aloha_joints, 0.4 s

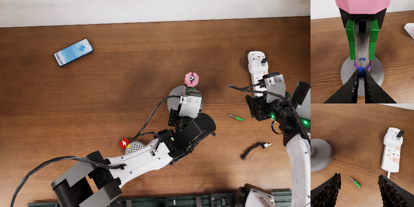R joints -22 67 48 -32 -24 -27, 318 -303 176, 68 16 -71, 23 -97 0, 54. L joints -61 102 59 3 -41 -29, 321 -84 138, 85 -17 -50, -20 -98 -1, 11. Camera 33 24 906, 35 0 -94, -4 -100 -1
[-1.057, 1.784, 1.023, 0.050, -0.716, -0.504, 0.11, -0.385, 1.176, 0.843, -0.565, -0.417, -0.468, 0.58]

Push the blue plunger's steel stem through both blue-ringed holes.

[-1.055, 1.786, 1.027, 0.055, -0.705, -0.500, 0.00, -0.385, 1.176, 0.843, -0.566, -0.417, -0.468, 0.58]
